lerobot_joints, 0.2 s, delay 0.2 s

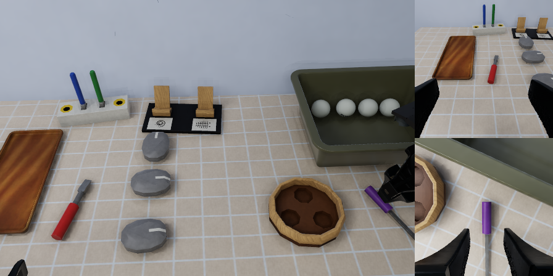R joints -2 100 -52 15 34 -39, 340 -273 63, 24 12 -96, 45 -89 0, 42. L joints 1 1 1 1 24 -2, 173 300 147, 93 3 -36, 2 -100 -3, 100. Camera 10 27 525, 70 1 -71, -1 -100 -2
{"right_j1.pos": -1.7, "right_j2.pos": 99.9, "right_j3.pos": -52.3, "right_j4.pos": 14.8, "right_j5.pos": 33.8, "right_j6.pos": -38.7, "right_grip.pos": 42, "left_j1.pos": 1.4, "left_j2.pos": 0.7, "left_j3.pos": 0.9, "left_j4.pos": 1.3, "left_j5.pos": 23.9, "left_j6.pos": -1.5, "left_grip.pos": 100}

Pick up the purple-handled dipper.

{"right_j1.pos": -0.2, "right_j2.pos": 107.4, "right_j3.pos": -52.0, "right_j4.pos": 18.2, "right_j5.pos": 25.8, "right_j6.pos": -41.6, "right_grip.pos": 42, "left_j1.pos": 1.4, "left_j2.pos": 0.7, "left_j3.pos": 0.9, "left_j4.pos": 1.3, "left_j5.pos": 23.9, "left_j6.pos": -1.5, "left_grip.pos": 100}
